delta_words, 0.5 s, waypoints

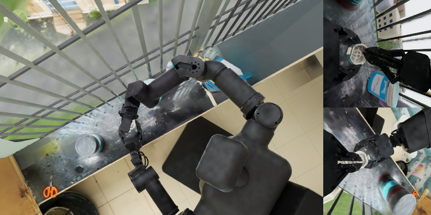R -188 1348 47, -22 91 -35, -96 -14 24, 6. L -182 1393 43, -26 50 83, 96 0 30, 76. Camera 1407, 0 100 9, 100 0 0

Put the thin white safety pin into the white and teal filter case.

R right 1 down 24 near 2 tipaway 0 close 6 L right 0 tipaway 0 close 11
